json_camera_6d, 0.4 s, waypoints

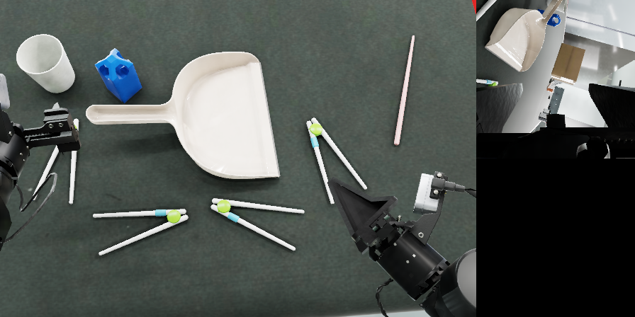R 124 44 551, -62 -66 43, -31 -30 -90, 85. L -292 -62 609, -11 -59 80, -99 12 -4, 85. Camera 707, 0 -33 -94
{"right": {"position": [0.124, 0.044, 0.551], "rotation": [-0.720, 0.693, 0.017, -0.306, -0.296, -0.905], "gripper": 0.085}, "left": {"position": [-0.292, -0.062, 0.609], "rotation": [0.076, 0.800, 0.595, -0.991, 0.124, -0.040], "gripper": 0.085}}

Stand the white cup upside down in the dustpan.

{"right": {"position": [0.075, 0.000, 0.570], "rotation": [-0.658, 0.625, -0.420, -0.020, -0.572, -0.820], "gripper": 0.085}, "left": {"position": [-0.315, -0.128, 0.678], "rotation": [0.103, 0.871, 0.480, -0.988, 0.146, -0.053], "gripper": 0.085}}
